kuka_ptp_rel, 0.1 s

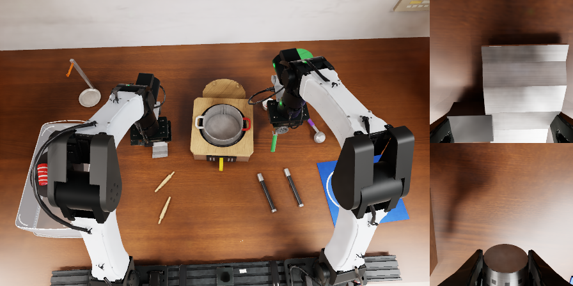R joints 10 121 98 -68 0 7, 397 -180 80, 0 0 -100, 6 -100 0, 35. L joints -7 123 87 -55 -1 -12, 387 198 17, -4 1 -100, 7 -100 -1, 70. Camera 67 26 796, 36 -1 -93, -4 -100 0

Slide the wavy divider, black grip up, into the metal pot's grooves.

R: GRIP(0.0)
L: PTP_REL {A1 -0.07, A2 0.21, A3 0.34, A4 -0.40, A5 0.07, A6 -4.26}
L: GRIP(28.2)
